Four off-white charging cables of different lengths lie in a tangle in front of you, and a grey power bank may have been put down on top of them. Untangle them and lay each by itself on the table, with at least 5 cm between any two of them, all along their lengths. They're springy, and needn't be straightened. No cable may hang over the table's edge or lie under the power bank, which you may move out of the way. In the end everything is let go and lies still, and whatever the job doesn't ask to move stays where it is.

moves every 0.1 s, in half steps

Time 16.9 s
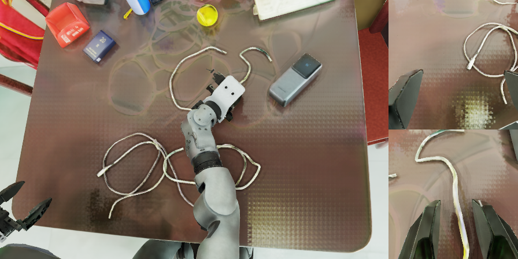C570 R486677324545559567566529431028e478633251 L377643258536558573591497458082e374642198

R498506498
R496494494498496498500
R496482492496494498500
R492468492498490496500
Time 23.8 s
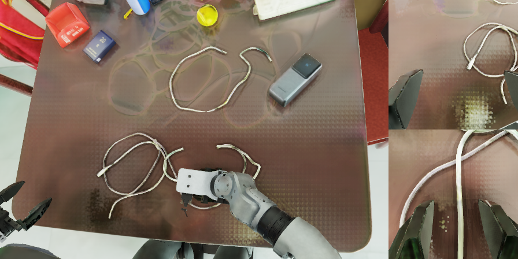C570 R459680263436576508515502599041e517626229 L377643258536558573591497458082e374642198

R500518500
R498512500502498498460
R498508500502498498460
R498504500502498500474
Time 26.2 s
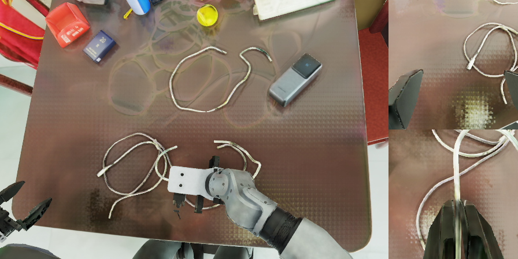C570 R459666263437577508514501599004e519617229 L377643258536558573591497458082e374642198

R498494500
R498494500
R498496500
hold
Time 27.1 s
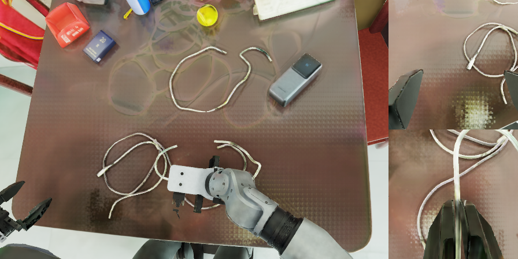C570 R459665264436576510517502598004e520617228 L377643258536558573591497458082e374642198

R534506534498536508497e508516471
R551506545501548510497e510516463
R569506552500556508497e510516455
R589508551500564508497e511512449
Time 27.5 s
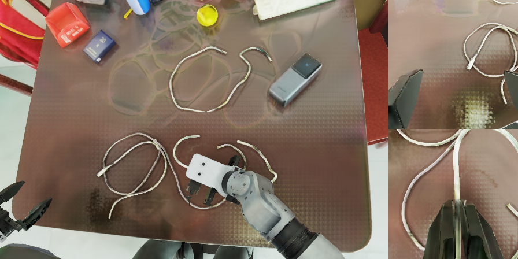C570 R468668269437574526544506590004e521620222 L377643258536558573591497458082e374642198

R607510550502568504497e509508445
R622510541502572500497e509504443
R634506533504570498497e507500444
R641504520502568494497e505494446
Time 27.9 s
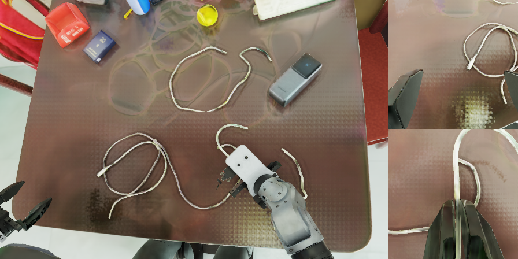C570 R489671273453574547577508564004e523621212 L377643258536558573591497458082e374642198

R641500508501564490497e503488450
R630494501503556488497e502486456
R616494492501548488497e500486464
R592494493501536490497e500488472
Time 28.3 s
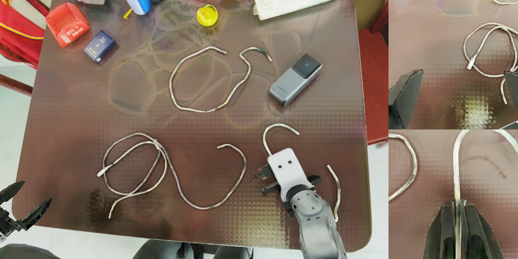C570 R509672272474577558593504537004e523619204 L377643258536558573591497458082e374642198

R562494495502524492497e501490484
R534496498502512496497e500494492
R516498499502506498497
R510500499
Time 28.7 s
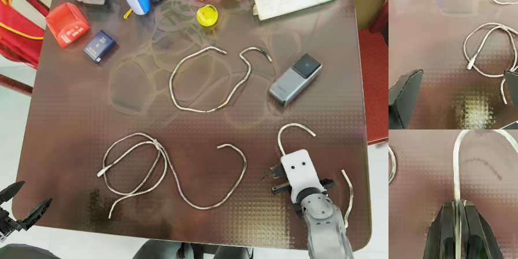C570 R514671272480577561595501530004e523618203 L377643258536558573591497458082e374642198

R508502498
R506502498
R506502498
R506502498
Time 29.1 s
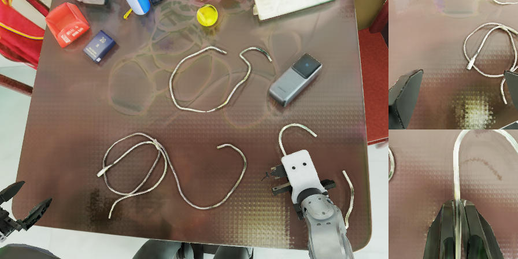C570 R515671272480577561596501530004e523618202 L377643258536558573591497458082e374642198

hold
hold
hold
hold
R500512500
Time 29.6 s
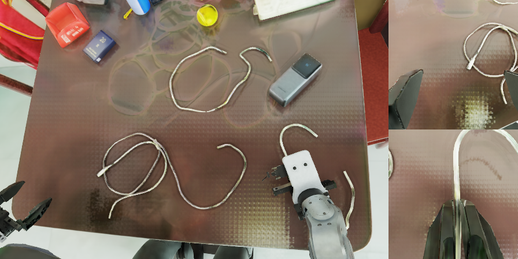C570 R515671272481577561596501529004e523619202 L377643258536558573591497458082e374642198

R500524500
R500532498
R502538496
R500538498
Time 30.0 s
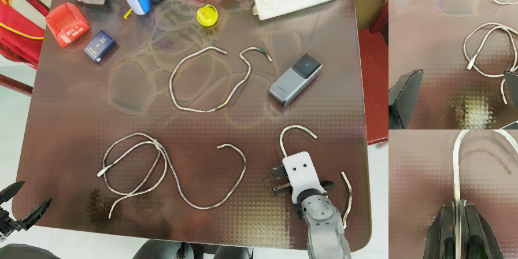C570 R515676272481576562596502528004e522621202 L377643258536558573591497458082e374642198

R500538498
R498532496
R498526496
R498516496498498498521
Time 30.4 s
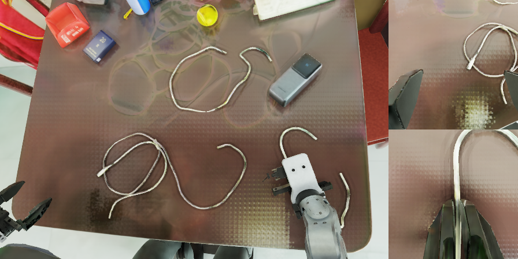C570 R515680272481576562596501528007e521624203 L377643258536558573591497458082e374642198

R498508498498498498521
R498504498498498498516
R496504498
R498504496
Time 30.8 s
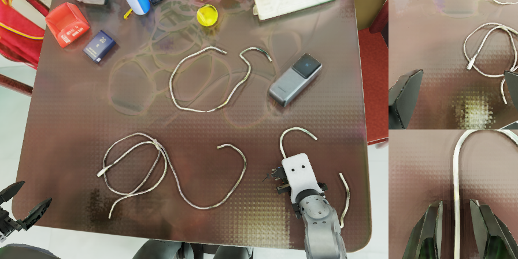C570 R515681272481577562596501528024e521625203 L377643258536558573591497458082e374642198

R498504498
R498502498
R498490498
R498478496
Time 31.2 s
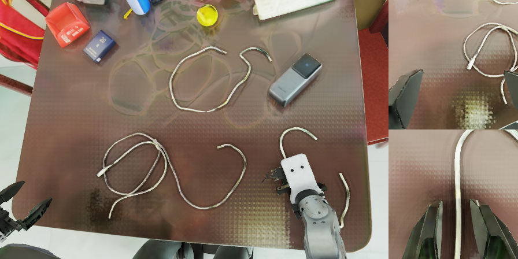C570 R515681271482578560596500529024e522624203 L377643258536558573591497458082e374642198

R500466496
R498460498
R498466500
R498466500502500504540
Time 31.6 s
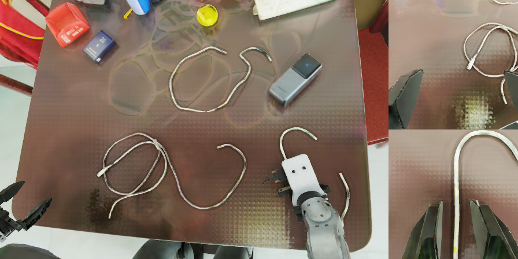C570 R516675270482578560596500529031e522620202 L377643258536558573591497458082e374642198

R500466498502500504540
R500462496502500502540
R498460496502500504525
R498458498502500504513
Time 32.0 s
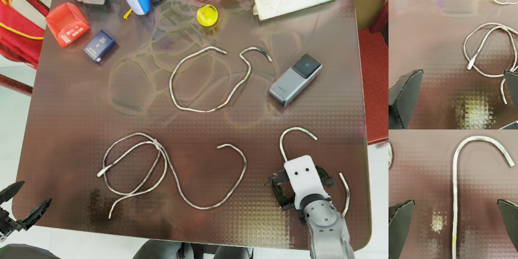C570 R516670269482578560596500529080e523616200 L377643258536558573591497458082e374642198

R500460498
R500462496
R502462492
R501462490
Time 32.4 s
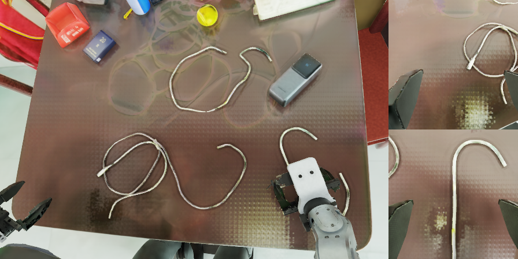C570 R517666267482578560596501529081e523613198 L377643258536558573591497458082e374642198

R500468496
R498478502
R498490504
R498496500
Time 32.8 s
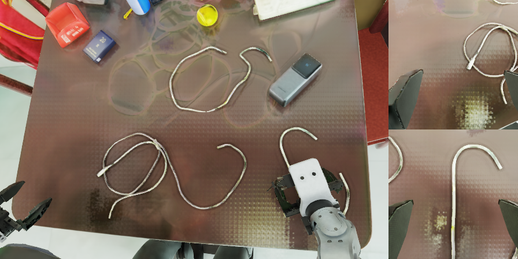C570 R517662266481577561596500529081e523611197 L377643258536558573591497458082e374642198

hold
hold
hold
hold
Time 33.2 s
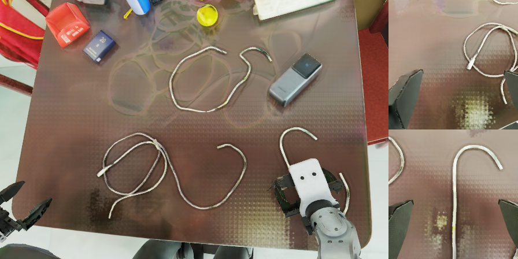C570 R517662266481577561596501529081e523611197 L377643258536558573591497458082e374642198

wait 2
L500502502e500502502
L502508508500502498500e502506506
L505516518500504496500e505512514
L508528528500506494500e507518520
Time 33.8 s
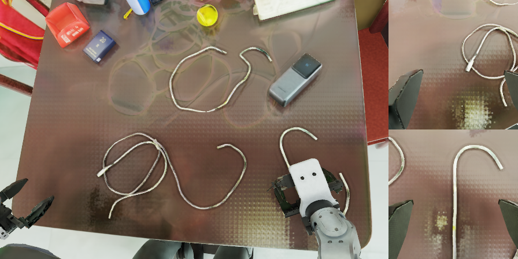C570 R517662266481577561596501529081e523611196 L378645260539557573589495456082e374643199

L512538537500510494500e511524525
L520548545498512494500e514526531
L531556550496516494500e516528537
L543562554494522496500e520528541
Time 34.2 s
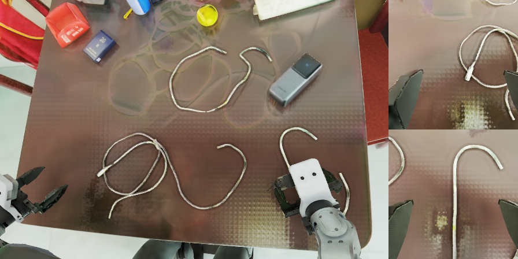C570 R517662266481577561596501529081e523611196 L382653268547555569585491449082e377648205

L557566555494526500500e522528545
L569568554494530504500e525526547
L579566552496534508500e527524547
L587562547499538510500e527520547
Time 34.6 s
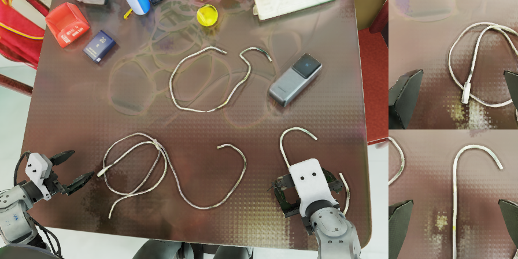C570 R517662266481577561596501529081e523611196 L393663277558557558575490435082e381652213

L590556539499540514500e527516547
L590548533501540514500e524512543
L584540525503536516500e522510539
L573532520503532514500e520506533
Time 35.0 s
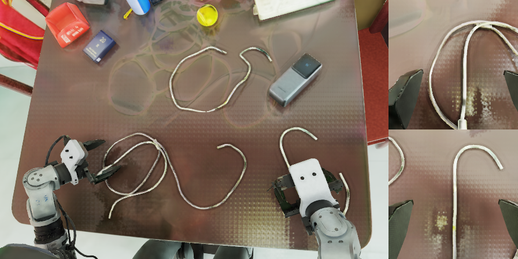C570 R517662266481577561596501529081e523611196 L407672283565562545560495420082e385654220

L559522515505526512500e517504525
L541510510504518508500e511502517
L522502505504510504500e507502510
L512496505504504502500
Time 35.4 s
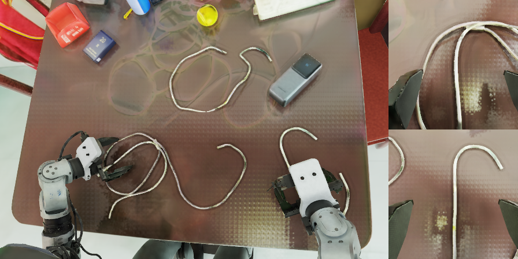C570 R517662266481577561596501529081e523611196 L413675283566564539553497415082e386655222

L506494506
L506492506
L506492506
L506492506
L504492504
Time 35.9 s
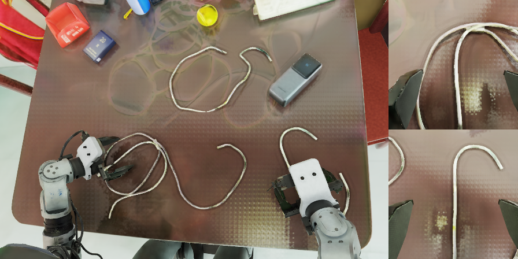C570 R517662266481577561596501529081e523611196 L414674284566564539553498415082e387655223

L502494504
L502496502
hold
hold
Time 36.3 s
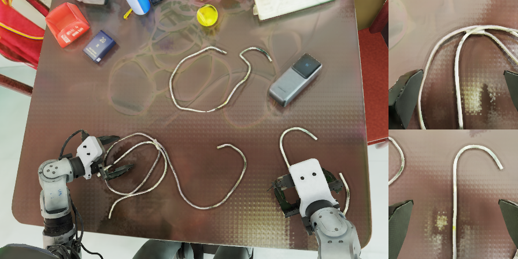C570 R517662266481577561596501529081e523611196 L414674284566564540552499415082e387655223

hold
hold
L504504504500500500460
L508508506500500500460
L511512509500500500468
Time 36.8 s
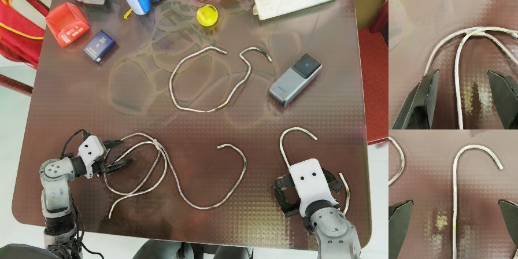C570 R517662266481577561596501529081e523611196 L415674285566564540552499415049e387655223

L511514509500500500487
L506522506e494496500
L504530502e492498494
L504526498
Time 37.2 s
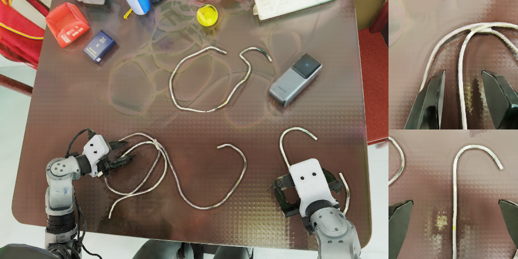C570 R517662266481577561596501529081e523611196 L415678286565564541553500415036e387655223

L504522498
L502522498
L502520498
L502514498
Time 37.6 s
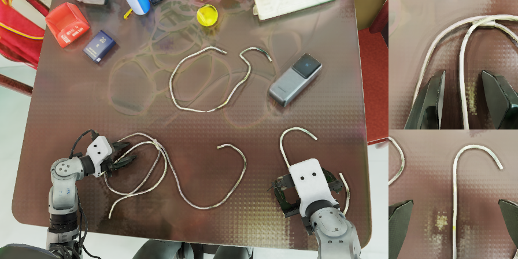C570 R517662266481577561596501529081e523611196 L415681286565564540553500415036e387655223

L502508498498502498464
L502504496498502498464
L504502498498500498479
L502502498
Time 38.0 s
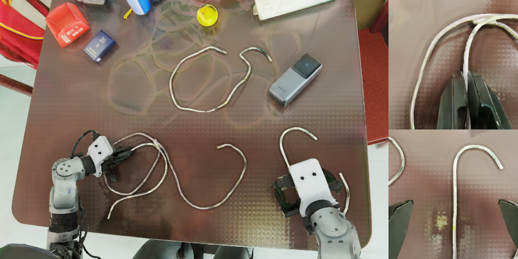C570 R517662266481577561596501529081e523611196 L416682286565564540552500415004e387655223

hold
hold
L500490498
L500478498
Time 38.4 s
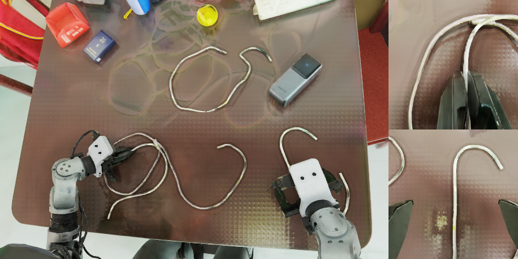C570 R517662266481577561596501529081e523611196 L416681286566564540553499415004e387655223

L498466500
L498468502
L496468502
L496466502
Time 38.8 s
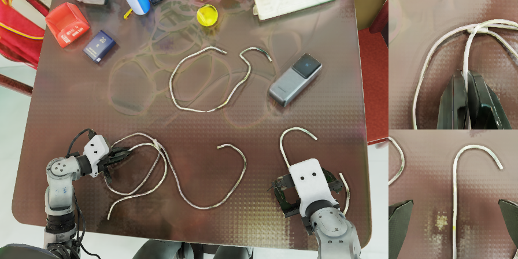C570 R517662266481577561596501529081e523611196 L416677285566564539552498415004e386654224

L494460504504498500498
L494460504
L494460504502496500498
L494460504
